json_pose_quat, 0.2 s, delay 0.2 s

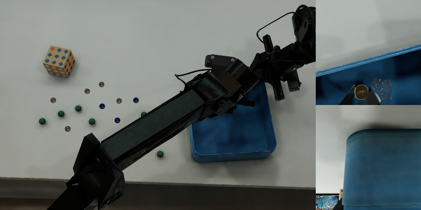R 458 -193 56, -5 66 -75, -100 -7 1, 3. L 417 -122 30, 45 -12 -89, -19 -98 4, 13. Camera 26 0 872, 40 3 -91, 2 -100 -2
{"right": {"position": [0.458, -0.193, 0.056], "rotation": [0.238, -0.683, 0.639, 0.262], "gripper": 0.003}, "left": {"position": [0.417, -0.122, 0.030], "rotation": [0.041, 0.968, -0.087, 0.234], "gripper": 0.013}}

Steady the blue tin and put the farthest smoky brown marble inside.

{"right": {"gripper": 0.000}, "left": {"position": [0.419, -0.133, 0.025], "rotation": [0.044, 0.966, -0.081, 0.240], "gripper": 0.000}}
